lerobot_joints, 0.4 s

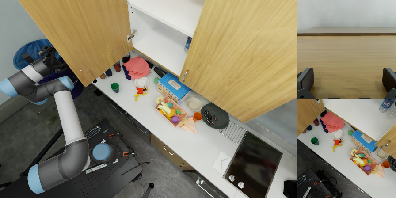R joints -116 -101 92 -171 -156 -90, 259 326 759, 100 -3 0, 0 -1 100, 85. Camera 123 -327 1272, 35 29 -89, 64 -77 0
{"j1.pos": -115.6, "j2.pos": -100.6, "j3.pos": 91.6, "j4.pos": -171.0, "j5.pos": -156.3, "j6.pos": -89.8, "grip.pos": 100}

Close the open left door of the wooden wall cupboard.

{"j1.pos": -118.9, "j2.pos": -103.8, "j3.pos": 94.2, "j4.pos": -169.7, "j5.pos": -155.5, "j6.pos": -89.3, "grip.pos": 100}
